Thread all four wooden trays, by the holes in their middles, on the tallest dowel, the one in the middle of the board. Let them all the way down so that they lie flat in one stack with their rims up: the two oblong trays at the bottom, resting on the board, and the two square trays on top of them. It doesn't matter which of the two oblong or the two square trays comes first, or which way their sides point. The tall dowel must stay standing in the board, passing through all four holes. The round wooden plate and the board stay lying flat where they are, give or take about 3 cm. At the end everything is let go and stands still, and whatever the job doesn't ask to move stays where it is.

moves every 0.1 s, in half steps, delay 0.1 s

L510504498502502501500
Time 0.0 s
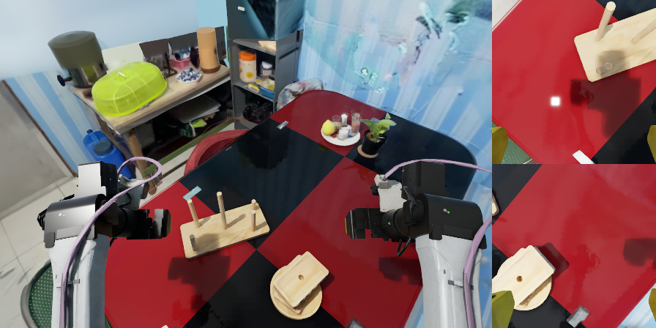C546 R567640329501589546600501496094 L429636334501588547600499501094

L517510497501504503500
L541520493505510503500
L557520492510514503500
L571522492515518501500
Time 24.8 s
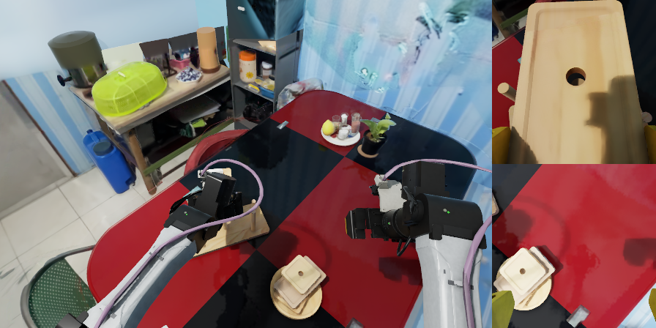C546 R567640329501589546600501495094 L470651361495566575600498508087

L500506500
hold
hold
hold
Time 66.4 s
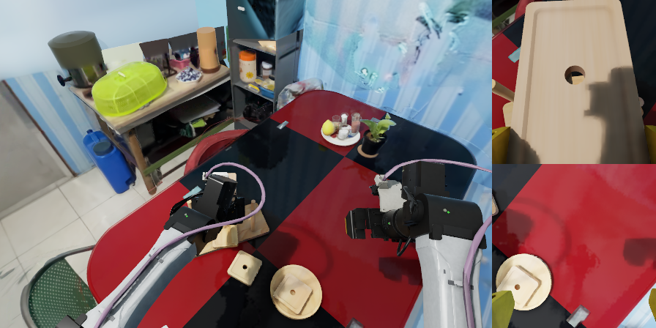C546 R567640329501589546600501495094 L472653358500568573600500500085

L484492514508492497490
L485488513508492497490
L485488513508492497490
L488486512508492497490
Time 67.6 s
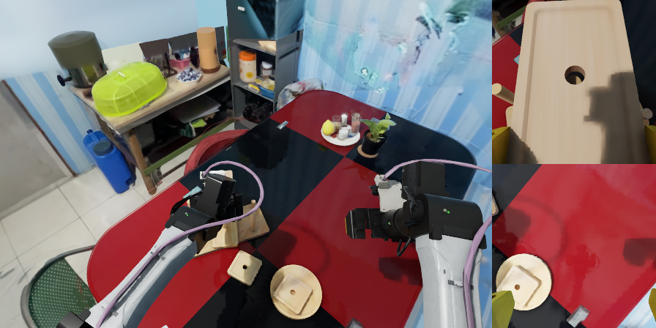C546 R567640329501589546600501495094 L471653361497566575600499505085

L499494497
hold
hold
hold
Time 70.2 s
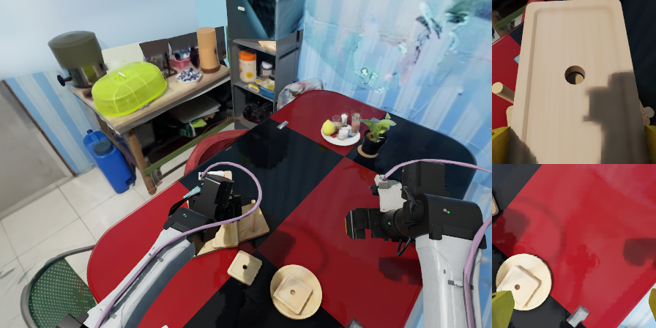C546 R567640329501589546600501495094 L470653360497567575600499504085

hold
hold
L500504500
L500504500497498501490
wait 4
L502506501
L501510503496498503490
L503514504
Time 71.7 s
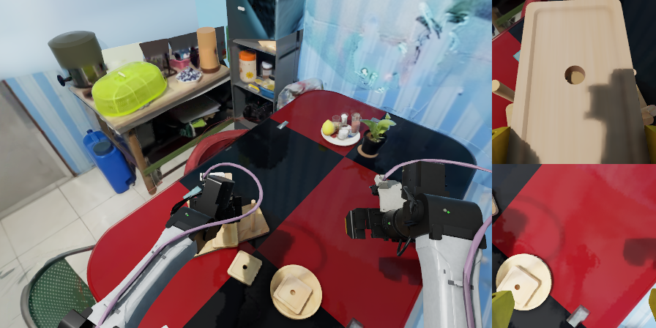C546 R567640329501589546600501495094 L470656361497568573600501504085

L503514504
L503514504
L503514504
L503514504
L503514504
L501512503
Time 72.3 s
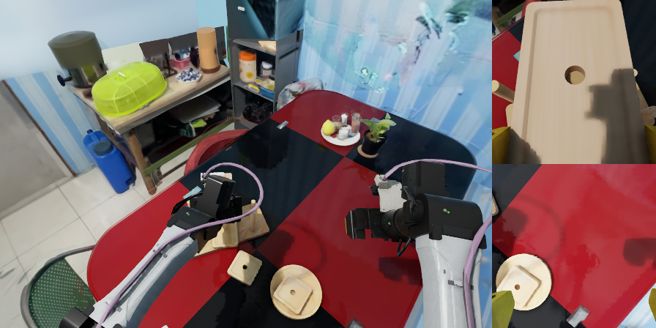C546 R567640329501589546600501495094 L470657361496569573600501505085

hold
L498494499
L498494499
L498494499
L498494499
L498494499
L498494499
L498494499
L498494499
L500494500
L500500500
L500508500504500497490
L500526500
L500544500
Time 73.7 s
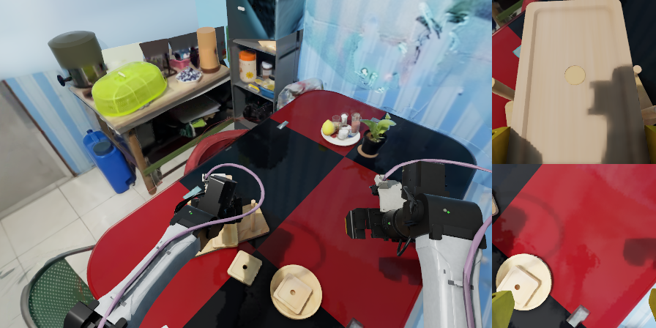C546 R567640329501589546600501495094 L470659362495570572600502505085

L502568501
L504582502
L504592502
L505596503
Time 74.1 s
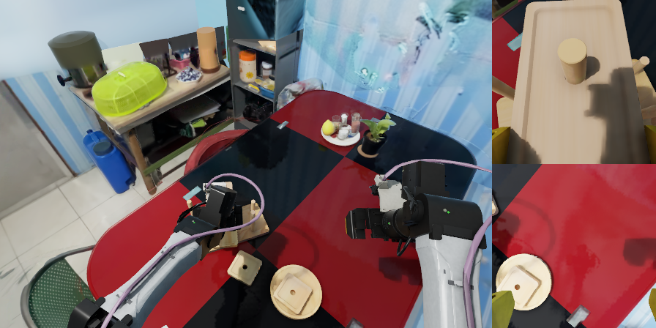C546 R567640329501589546600501495094 L470668361495569572600502505085

L506580505
L505586507
L506594505
L505582503
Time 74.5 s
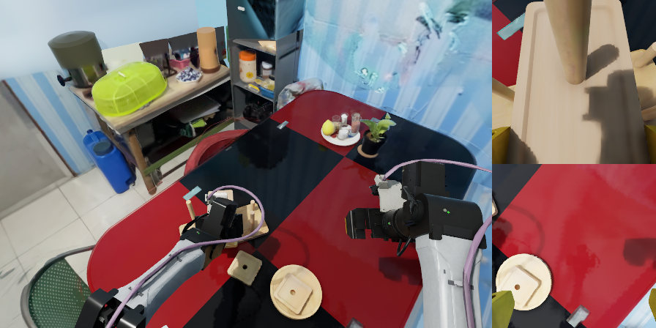C546 R567640329501589546600501495094 L470679361495569573600501506085

L505580503
L506570505
L505564503
L505562503
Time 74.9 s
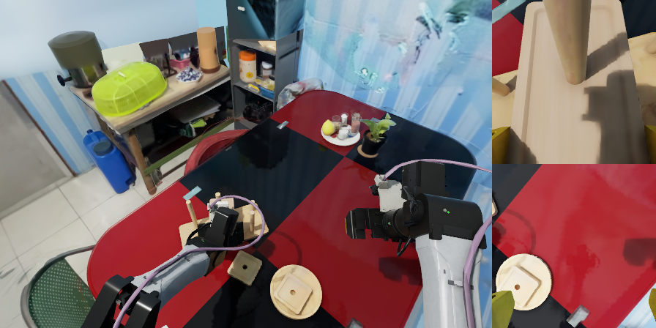C546 R567640329501589546600501495094 L470690361495569572600501506085

L505552503
L505548503
L506542501
L504538500
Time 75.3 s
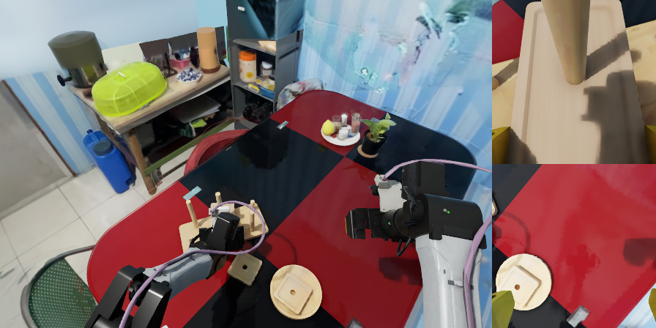C546 R567640329501589546600501495094 L470696361495569572600501506085

L504536500
L505536498
L505538498
L504536495
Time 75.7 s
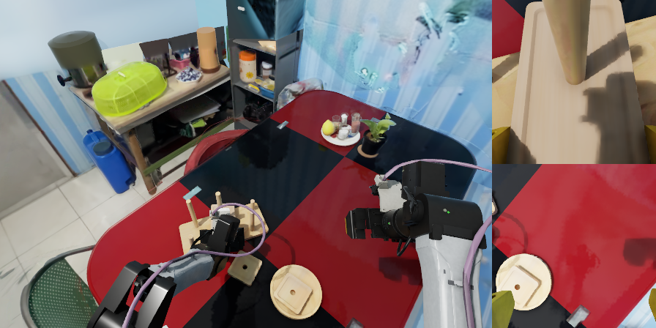C546 R567640329501589546600501495094 L470698361495568573600501506085

L504536495
L504532495498504499514
L504528495498504499511
L504524495498504499510
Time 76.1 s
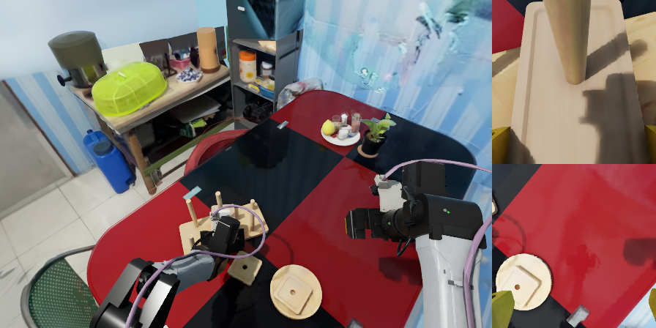C546 R567640329501589546600501495094 L470700362495568573600501507089

L503528490
L502532487492504503500
L500534487492504503500
L500532487492504503500
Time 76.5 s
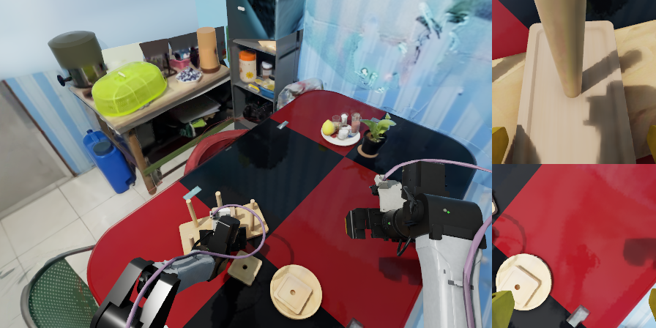C546 R567640329501589546600501495094 L470700363495566575600500507094

L501524489495502502500
L504510495
L507500499
L504498500
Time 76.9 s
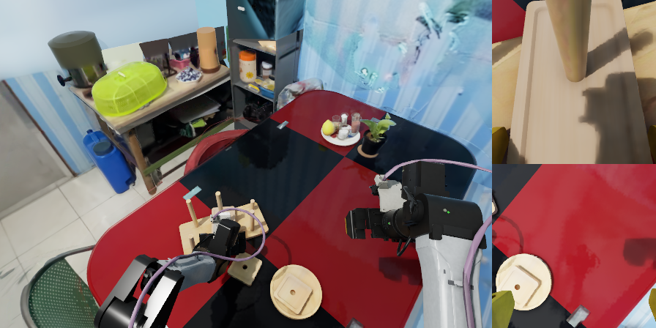C546 R567640329501589546600501495094 L470703361495568573600501506094

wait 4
L500492500
L501484503504500497500
L502464505509500495500
L505442509512500493500
L521432488512508495500
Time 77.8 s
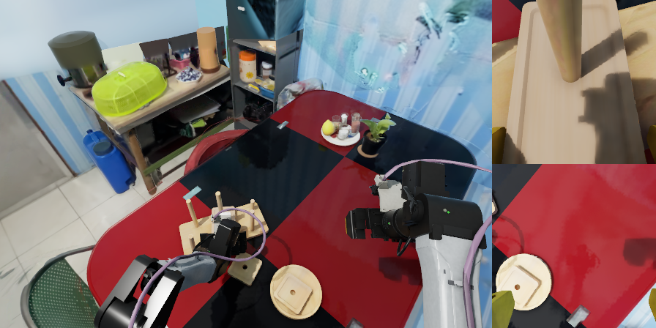C546 R567640329501589546600501495094 L471702361496568573600500505094

L539428466511514496500
L554450444504520500500
L557476430501524503500
L549496428497522505500
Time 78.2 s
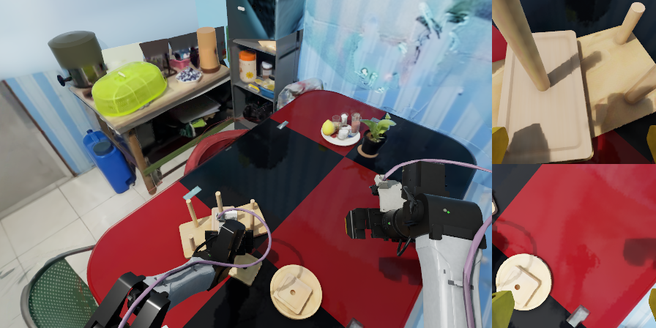C546 R567640329501589546600501495094 L479692357506562578600496496094

L544502428499520506500
L546494434502522505500
L548490434505522504500
L527488458505512503500
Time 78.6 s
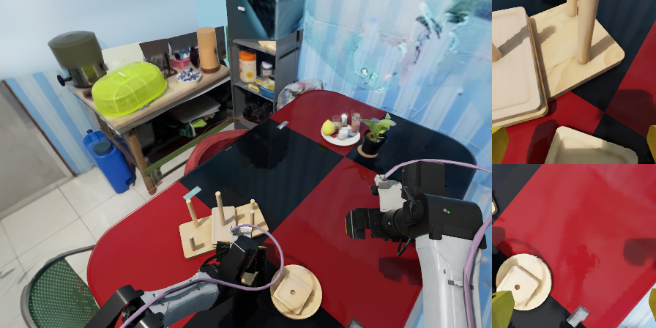C546 R567640329501589546600501495094 L489694345516564575598498481094

L527492458505514503500
L532494453506516501500
L545494444509520500500
L537486460509516495500
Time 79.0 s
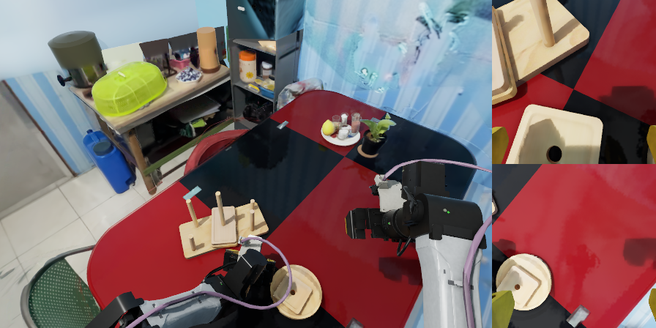C546 R567640329501589546600501495094 L495695336524564573595499469094

L537484465510514494500
L541484462511514492500
L552486450512520493500
L541484462510514494500
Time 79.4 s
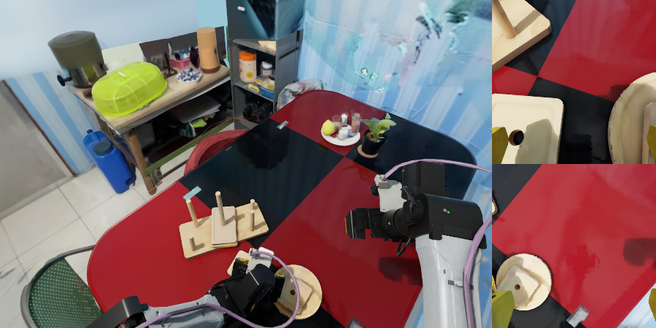C546 R567640329501589546600501495094 L503696328533562571591499458094

L538486468511512492500
L544490466509512491500
L548496457509514491500
L536500467507510495500
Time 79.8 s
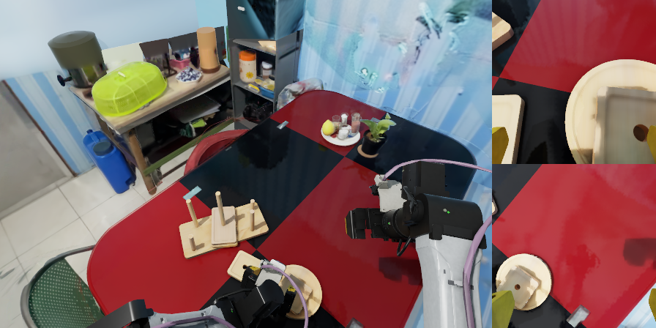C546 R567640329501589546600501495094 L511696320543559568585498448094

L527500477505506494500
L524498483506502492500
L525500481506504492500
L523502480504504493500
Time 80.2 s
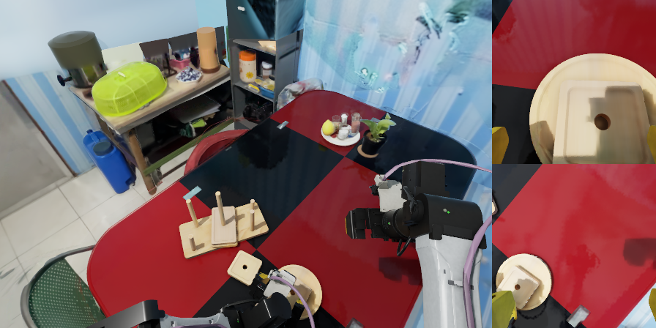C546 R567640329501589546600501495094 L516697314549557566581498442094

L517502488504500493500
L512500493504498491500
L509502495504496491500
L503504499503496495500
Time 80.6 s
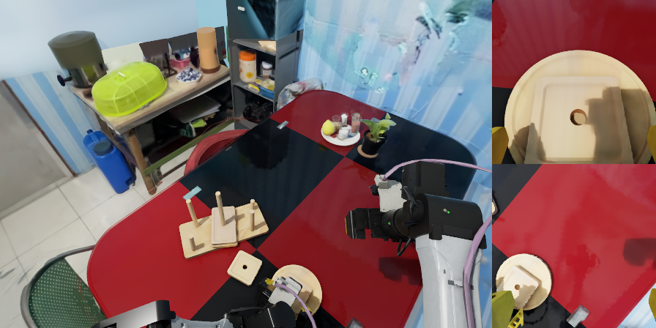C546 R567640329501589546600501495094 L520698311553555565579497438094

L501504503
L499502502501496498500
L497506501
L497506501500496500500
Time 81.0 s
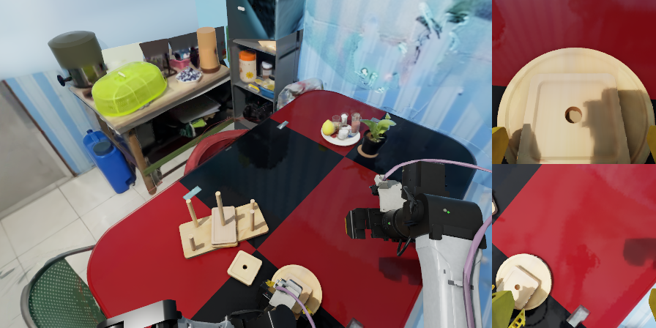C546 R567640329501589546600501495094 L520699310554554565578496438094

L496510500499496502500
L495506502
L496504503
L496502503
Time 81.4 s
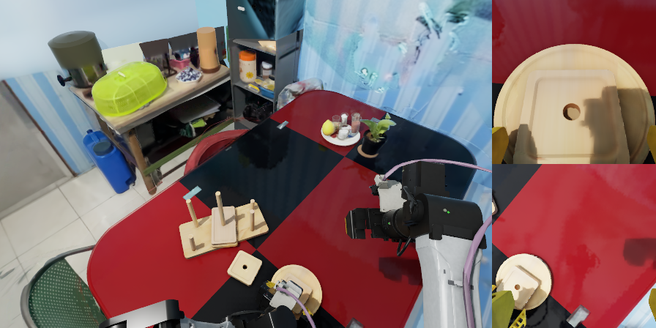C546 R567640329501589546600501495094 L520700310553555564578496438094

L496502503
L496500503
L496500505
L496500503
L496500503
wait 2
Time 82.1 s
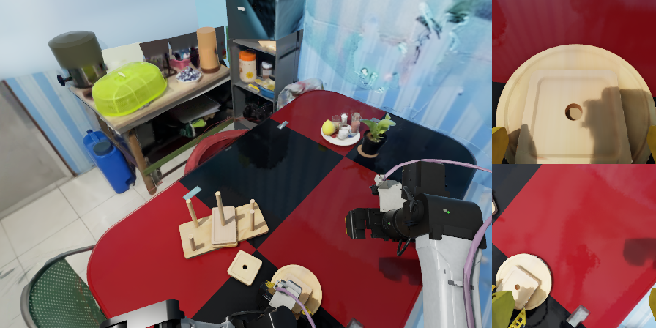C546 R567640329501589546600501495094 L520700310552555565579496439094

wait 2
L497506496501502503500
L495512496500504504500
L495516496499504506500
L495518496499504506500
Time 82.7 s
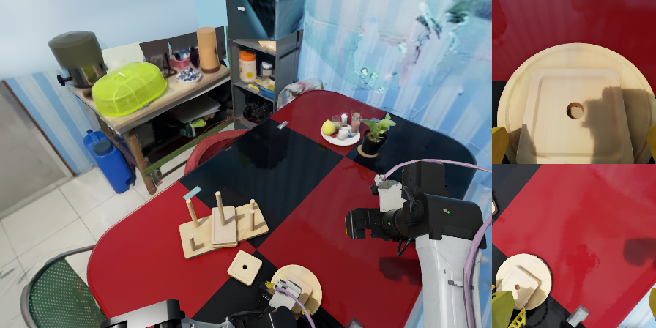C546 R567640329501589546600501495094 L519701310552555565580497439094

L498512495500506504500
L500506496
L502502496
L504500497
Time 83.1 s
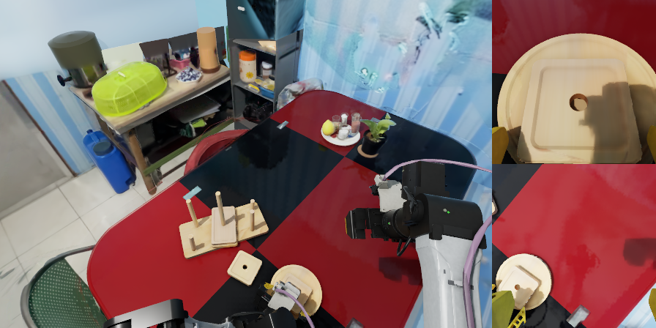C546 R567640329501589546600501495094 L519703310551557565580498439094

L504500497
L504500497
L504498497
L503498499
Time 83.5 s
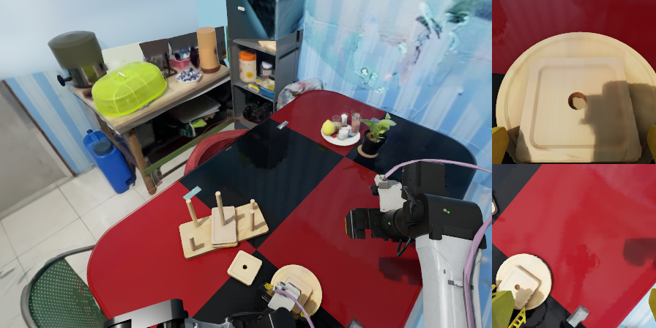C546 R567640329501589546600501495094 L519703310551557564579499438094

hold
hold
hold
hold
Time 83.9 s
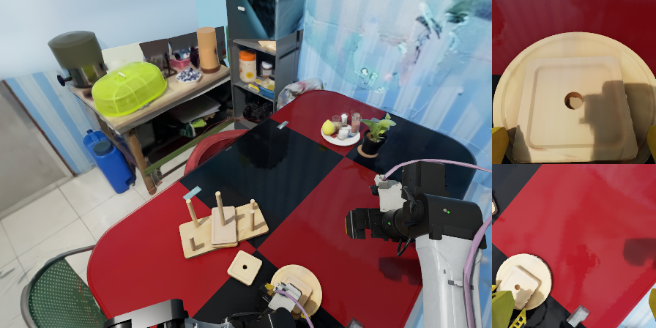C546 R567640329501589546600501495094 L519703309552557563578499437094

L500502500
L497506501499498502500
L496512500
L496516500497498505500
L494518499497498505500
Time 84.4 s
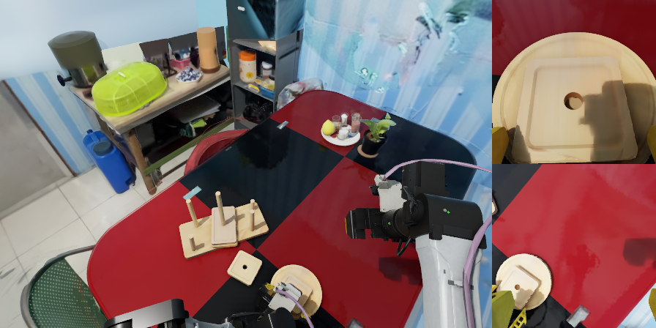C546 R567640329501589546600501495094 L519704309552557563578499437094

L493516501497498505500
L496512500
L496510500
L496508500
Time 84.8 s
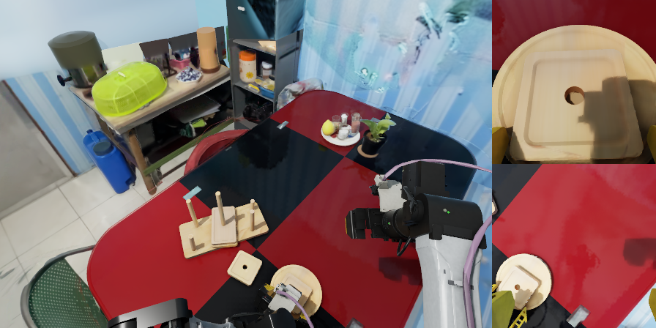C546 R567640329501589546600501495094 L519705309551558563578500437094

L497506501
L497506501
L498506499
L498506499
L498504499
hold
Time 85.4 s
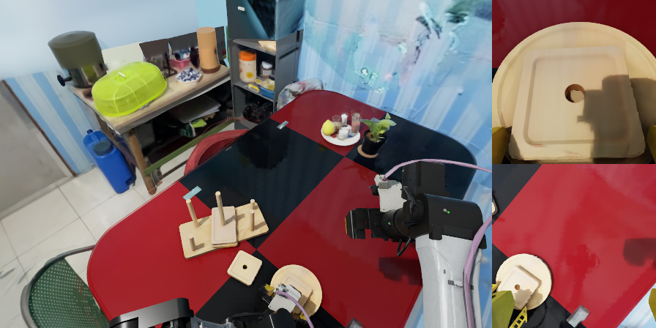C546 R567640329501589546600501495094 L518706309551559563578500437094

hold
hold
hold
hold
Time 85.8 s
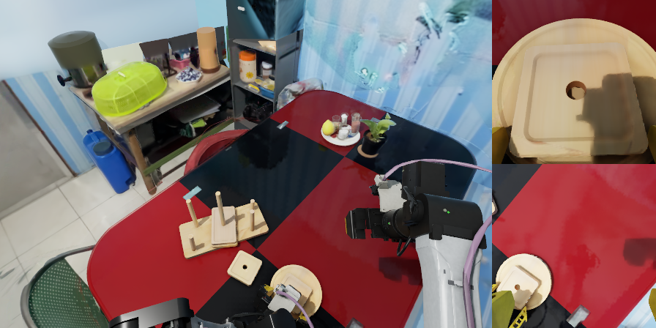C546 R567640329501589546600501495094 L518706309550559563578500437094

hold
L501496503
L503496504
L504496506
L506496505
L505496504
L503498504502500501460
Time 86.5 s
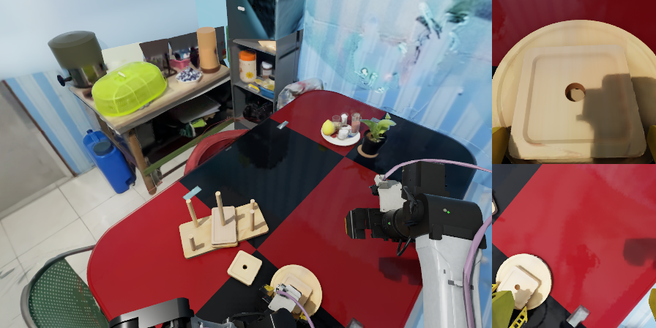C546 R567640329501589546600501495094 L519706309550559563578500437094

L501500503502500501460
L501500503502500501460
L501500503502500501460
L501500503500500500460
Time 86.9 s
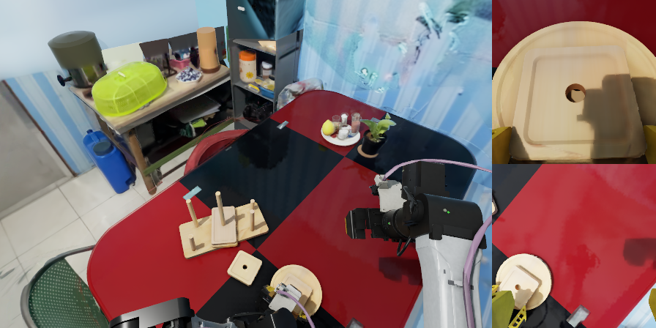C546 R567640329501589546600501495094 L519706309550559563578500437085

L501492503501500498490
L503484504503500495490
L507464504504500488490
L511444505506500483490
L497422521505496485490
L480406532504492491490
L456398552502488496490
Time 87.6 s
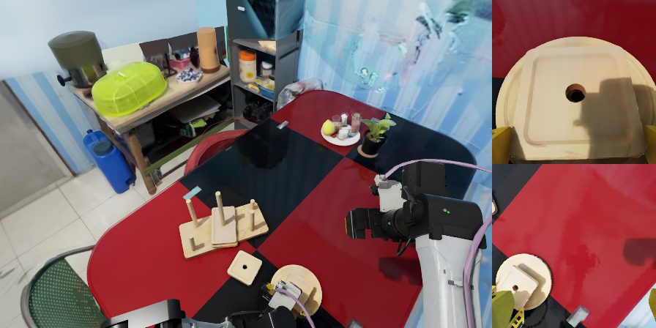C546 R567640329501589546600501495094 L519700311552556565579498439085

L442400559501486503490
L430408561497484510490
L427416558494484513490
L428418556493484514490
